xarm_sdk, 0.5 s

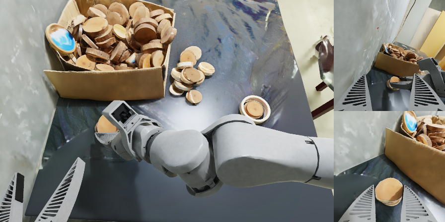R 509 173 47, 48 51 -72, 74 -67 2, 73. L 363 252 188, 94 -2 -34, 9 -94 32, 119. Camera 288 65 592, 43 -8 -90, -7 -100 6
right.set_servo_cartesian([508.6, 172.7, 47.4, 178.5, -44.2, 48.7])
right.set_gripper_position(519)
left.set_servo_cartesian([363.2, 252.5, 187.7, 136.9, -62.1, 45.2])
left.set_gripper_position(843)

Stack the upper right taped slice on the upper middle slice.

right.set_servo_cartesian([507.8, 173.1, 46.5, 178.6, -44.2, 48.6])
right.set_gripper_position(613)
left.set_gripper_position(839)
